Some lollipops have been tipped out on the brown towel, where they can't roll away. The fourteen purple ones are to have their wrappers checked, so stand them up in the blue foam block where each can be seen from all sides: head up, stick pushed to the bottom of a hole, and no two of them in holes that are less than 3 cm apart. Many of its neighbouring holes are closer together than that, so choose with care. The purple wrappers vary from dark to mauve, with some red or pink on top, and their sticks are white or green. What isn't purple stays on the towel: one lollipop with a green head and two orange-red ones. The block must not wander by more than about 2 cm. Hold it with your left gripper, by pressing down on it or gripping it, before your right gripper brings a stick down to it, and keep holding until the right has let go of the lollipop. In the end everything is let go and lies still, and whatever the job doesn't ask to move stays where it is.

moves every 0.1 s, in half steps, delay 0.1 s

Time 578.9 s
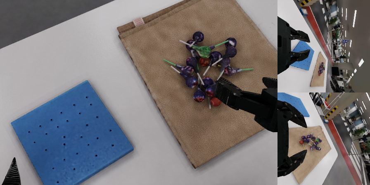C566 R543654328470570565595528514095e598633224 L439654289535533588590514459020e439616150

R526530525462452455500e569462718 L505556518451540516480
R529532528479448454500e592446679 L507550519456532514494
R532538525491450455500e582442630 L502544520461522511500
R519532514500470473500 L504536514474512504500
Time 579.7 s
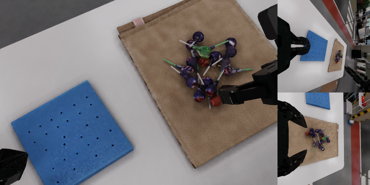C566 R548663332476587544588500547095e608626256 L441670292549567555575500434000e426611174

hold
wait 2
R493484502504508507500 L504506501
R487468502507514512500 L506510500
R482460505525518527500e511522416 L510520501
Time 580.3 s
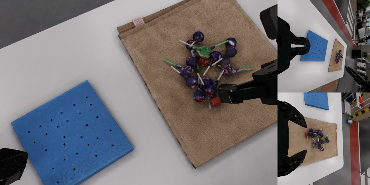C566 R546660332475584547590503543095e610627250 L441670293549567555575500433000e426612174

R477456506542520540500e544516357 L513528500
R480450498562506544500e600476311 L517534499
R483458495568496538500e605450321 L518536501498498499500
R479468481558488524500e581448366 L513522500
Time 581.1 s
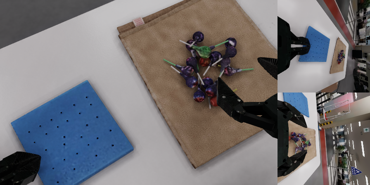C566 R539645335448521582585506553095e627620216 L445679293549567556575500434000e429615175

R495516490539476502500 L502512499
R488494498560464502500 L501512498
R493510502564458495500 L501510498
R493510504566456491500 L501506498
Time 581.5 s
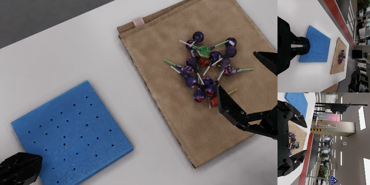C566 R536644332428490568569482570095e623622223 L445681293549567555575500434000e429616175

R495506511564458484500
R493506515563458480500
R493500517562456475500
R490502518562456469500
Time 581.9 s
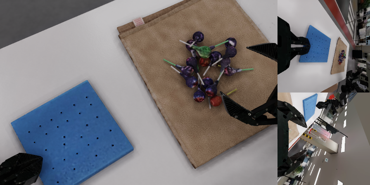C566 R534644330408477531539441571095e614625249 L445681293549567555575500434000e430616175

R490496518555460456500
R493494517533478468500e489456584
R508480523510498495500
R500506500
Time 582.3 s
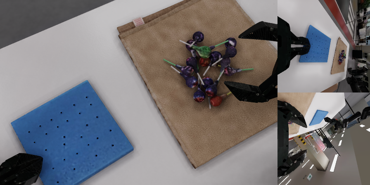C566 R533643332401490510514420558095e606619270 L445681293549567555575500434000e430616175

R500504500
hold
hold
R483506488507486490500
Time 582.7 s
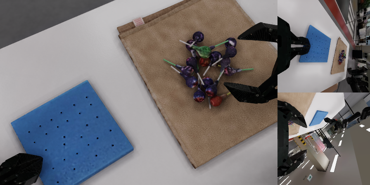C566 R533644332401490510514420558095e607618272 L445681293549567555575500434000e430616175

R464512474512472481500
R453510463523456472500
R446520450530444463500
R458518454536442459500e483392602
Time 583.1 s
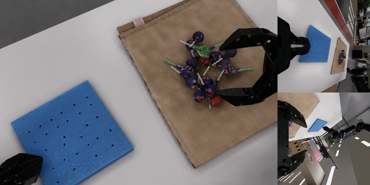C566 R524648324402512484481413546095e606609281 L445681293549567555575500434000e430616175

R469524457539444455500e476408578
R485526468541450454500
R490530472543452457500
R498532487546456458460
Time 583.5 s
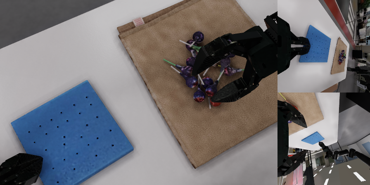C566 R521655316425552459441419506095e604594293 L445681293549567555575500434000e430616175

R501532498550460459460
R510534509552462460460e499456518
R514536517554464460463e495460517
R516536528557466459478
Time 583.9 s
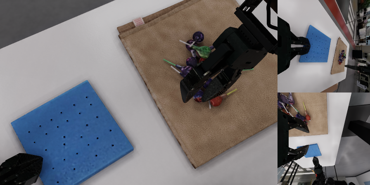C566 R524664319458585470424448461049e603587297 L445681293549567555575500434000e430616175

R515532534557466463487
R510522543560468468495
R504512547562470469500
R500500540553476477500
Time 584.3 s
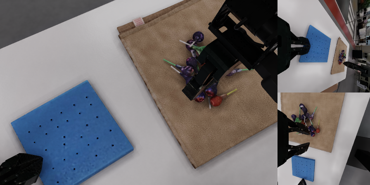C566 R529670329488599507428496431037e601585298 L445681293549567555575500434000e430616175

R494494532545480482500
R499492525531488489500
R495494509519492493500
R498496508509496497500
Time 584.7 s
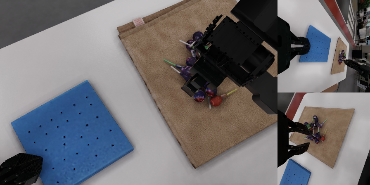C566 R528668335495595530436520426037e601586298 L445681293549567555575500434000e430616175

R495500496
hold
hold
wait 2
L498502499
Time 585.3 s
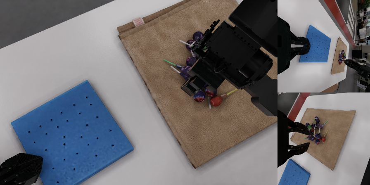C566 R528669335495595530437521425037e601586298 L445681293549567555575500434000e430616175

L497506497
L497508497
L497508497
L497510495
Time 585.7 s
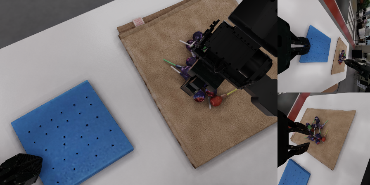C566 R528668335495595531437521426037e600586298 L445682293549567556575500434000e430616175

L496514493
L493520489
L493520489
L491524487
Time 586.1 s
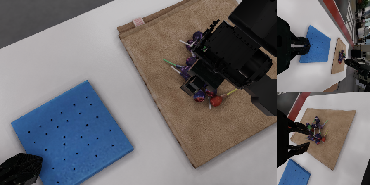C566 R528668335495595531436521426037e600586298 L445682293550566556574501433000e430616175

L490528486
L488532484
L487536481494496500500
L487538479494496500500
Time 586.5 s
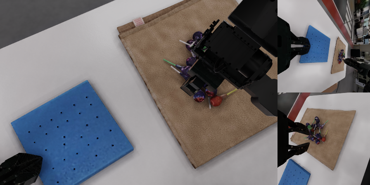C566 R528668335495595531436521426037e600586298 L445682294551564557574501433000e430616175

L486540479493496502500
L486542479491496503500
L486544477491494503500
L484544476491494503500
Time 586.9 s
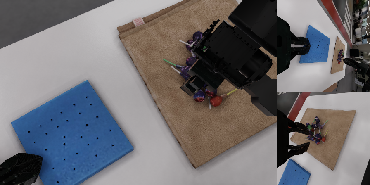C566 R528668335495595531436521426037e600586298 L444682294551563558574502432000e430616175

L484544476489494503500
L484544476489496503500
L500500500500500500500
hold
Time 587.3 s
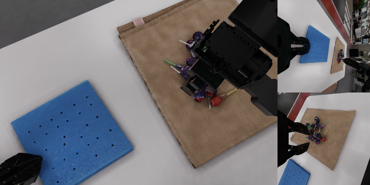C566 R528668335495595531436521426037e600586298 L444682294552563558574502432000e430616175

L497506495
L495510494
L496514493
L494514492
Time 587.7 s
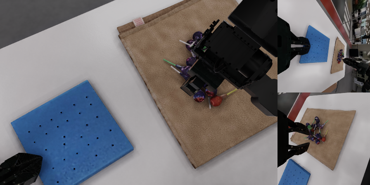C566 R528668335495595531436521426037e600586298 L444682294552563558574502432000e430617175

L494514492
L493520489
L491526489
L490530486
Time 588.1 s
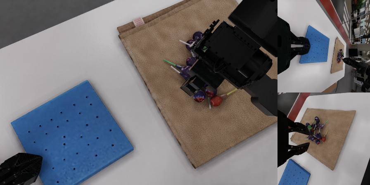C566 R528668335495595531436521426037e600586298 L444682294552562559573503432000e431617175

L488534484494498500500
L486536483493498502500
L487538481493496502500
L487538481491496503500
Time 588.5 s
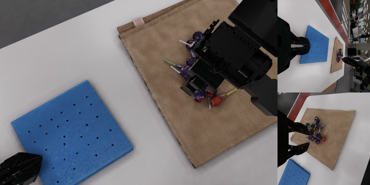C566 R528668335495595531436521426037e600586298 L444682294554560559572503431000e431617176

L487538481491496503500
L486540479491496503500
L486542479491496503500
L486542479491496503500
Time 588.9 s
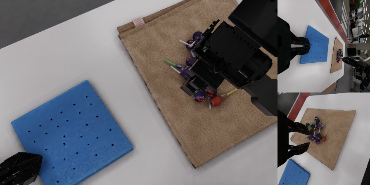C566 R528668335495595531436521426037e600586298 L444682294554560559572504431000e431617176

L486542479491496503500
L486542479489494503500
L486542479489494503500
L486542479489496503500
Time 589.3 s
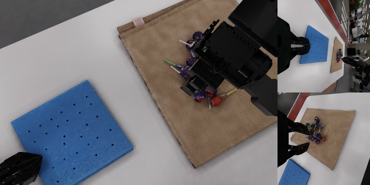C566 R528668335495595531436521426037e600586298 L444682294554560559572503431000e431617176

L486542479491496503500
L486542479490496505500
L486544477490494505500
L484544476490494505500
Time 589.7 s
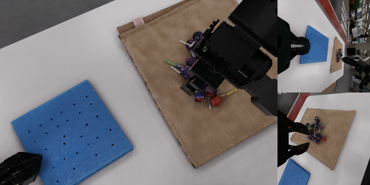C566 R528668335495595531436521426037e600586298 L444682295554560560572504431000e431617176

L487544475489496503500
L500500500500500500500
L500500500
L499502498
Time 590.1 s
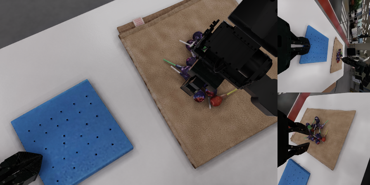C566 R528668335495595531436521426037e600586298 L445682295554559560572504431000e431617176

L499502498
L499502498
L499502498
L497506495
L495512494
L494516494
L492522491
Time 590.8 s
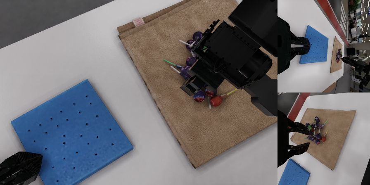C566 R528668335495595531436521426037e600586298 L445682295554558560572505431000e431617176

L490526491
L491530489495498503500
L489532488493496502500
L490532486493496502500
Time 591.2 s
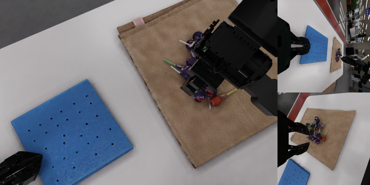C566 R528668335495595531436521426037e600586298 L444682295555557561571505430000e432618176

L488534486493496502500
L488534486493496502500
L488536484491496501500
L488536484491496503500
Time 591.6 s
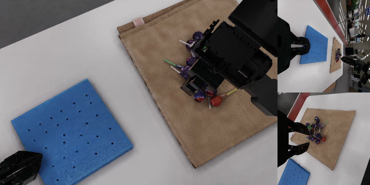C566 R528668335495595531436521426037e600586298 L444682295555557561572505430000e432618176

L488536484493496504500
L488538484493496504500
L489538482491496503500
L489540482491498503500
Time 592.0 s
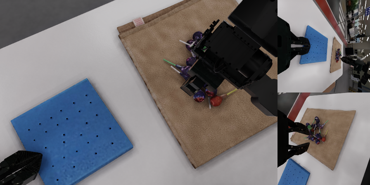C566 R528668335495595531436521426037e600586298 L444682295555556561572506430000e432618177

L487540481491498503500
L487540481491496503500
L487542481491496503500
L487542481491496503500
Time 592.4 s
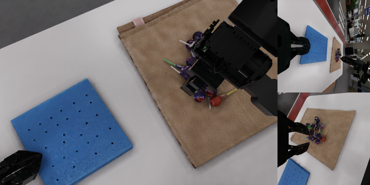C566 R528668335495595531436521426037e600586298 L444682296556556561571506430000e432618177

L487542479491496503500
L500500500500500500500
L501496502
hold
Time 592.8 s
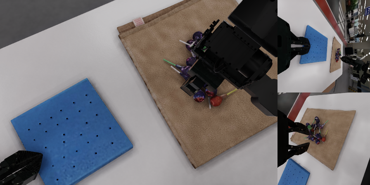C566 R528668335495595531436521426037e600586298 L445682295556556561571505430000e432618177

hold
hold
R503512503494498505500
R509524505488496511500
R512530508489498507500
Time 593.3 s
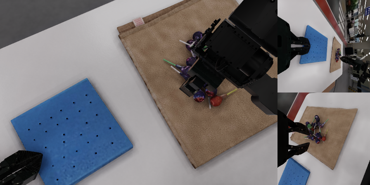C566 R528671335490596526437515423037e601586298 L445682295556556561571505430000e432618177

R508534509495500503500
R500538506495500503500
R500542506493500504500
R501536504
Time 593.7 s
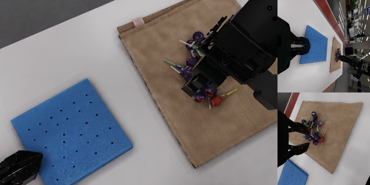C566 R528678337487597522437510423037e601587297 L445682295556556561571505430000e432618177

R501526502
R500516500
R500510500
R501506498500500500464
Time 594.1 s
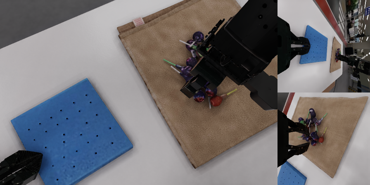C566 R528682338487597522437509423037e600589297 L445682295556556561571505430000e432618177

R501504498500500500464
R501504498500498500475
R501504496500498500475
R501502496498500499475
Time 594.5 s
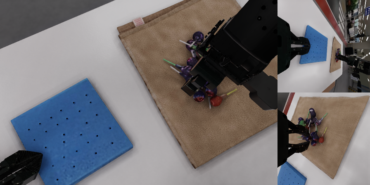C566 R528682338487597522437509423026e600589297 L445682295556556561571505430000e432618177

R506492494
R508482494
R511462493
R511446491
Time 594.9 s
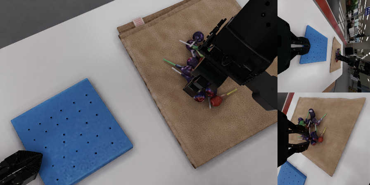C566 R529678336488597521437509423026e602587297 L445682295556556561571505430000e432618177

R511444493
R511448493
R508462494
R504474499
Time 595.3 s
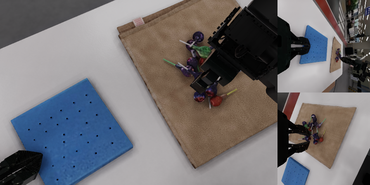C566 R532669334488597521437509423026e605584297 L445682295556556561571505430000e432618177

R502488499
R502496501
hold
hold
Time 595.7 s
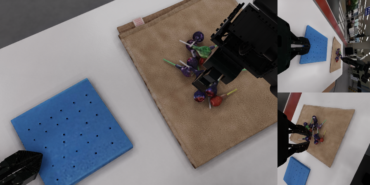C566 R532667334487597521437509423026e606583297 L445682295556556561571505430000e432618177

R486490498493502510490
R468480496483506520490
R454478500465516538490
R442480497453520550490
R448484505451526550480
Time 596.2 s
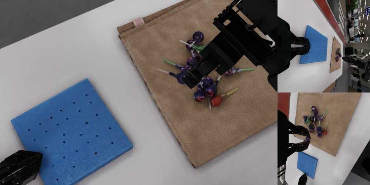C566 R521663332462593500434473430003e606584297 L445682295556556561571505430000e432618177

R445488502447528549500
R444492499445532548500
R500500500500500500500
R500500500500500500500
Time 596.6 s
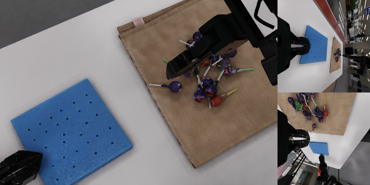C566 R515663332443581485434445449000e604586297 L445682295556556561571505430000e432618177

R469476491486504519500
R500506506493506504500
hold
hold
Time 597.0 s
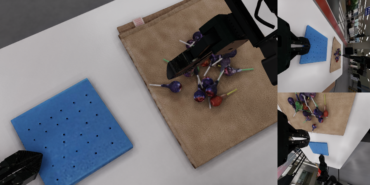C566 R511660331437575482438437454000e606587296 L445682295556556561571505430000e432618177

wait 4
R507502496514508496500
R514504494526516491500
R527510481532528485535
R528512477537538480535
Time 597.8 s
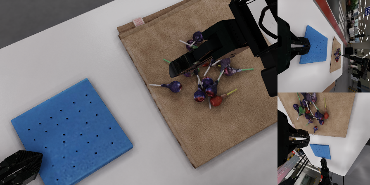C566 R514661333441581505427450454007e615588291 L445682295556556561571505430000e432618177

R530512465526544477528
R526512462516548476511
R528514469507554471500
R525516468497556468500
